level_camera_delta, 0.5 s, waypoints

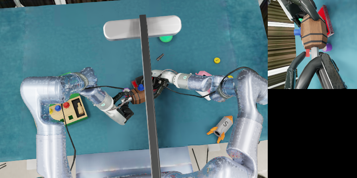R 47 1228 446, -77 28 -57, -46 37 81, 63, tips -13 87 128, -24 138 147, -25 78 85, -39 80 71, -56 81 63. L -24 1209 418, 21 51 83, 0 85 -53, 30, tips 31 92 121, 54 121 140, 40 78 77, 54 79 64, 69 81 54. Camera 1331, 0 94 35, 100 0 0

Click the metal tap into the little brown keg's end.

R495496498500499502453t500499501m500500500 L510501505500500500470t500500500i500500500m500500500
